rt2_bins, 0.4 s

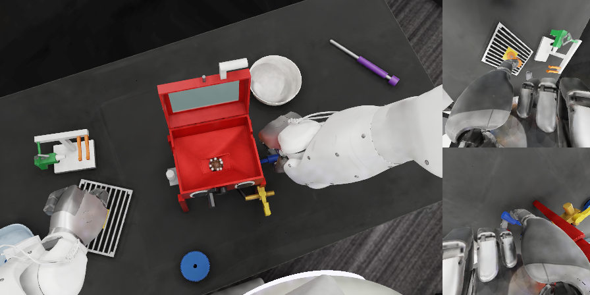R 436 -158 39, -20 -7 -98, -96 20 18, 13, tips -47 -84 194, -44 -103 195, -24 -75 100, -4 -78 94, 14 -85 84. L 465 251 115, 45 29 -84, 72 -68 15, 32, tips -47 76 198, -46 118 198, -22 76 100, -2 78 94, 15 87 84. Camera 225 53 964, 29 -11 -95, -37 -93 0

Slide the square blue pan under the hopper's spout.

0 129 133 128 128 128 126 174 125 133 130 126 124 130 128 128 128 128 128 128 128 128 128 128 128 128 128 128 128 163 128 128 128 128 128 128 128 128 128 128 128 128 128 128 128
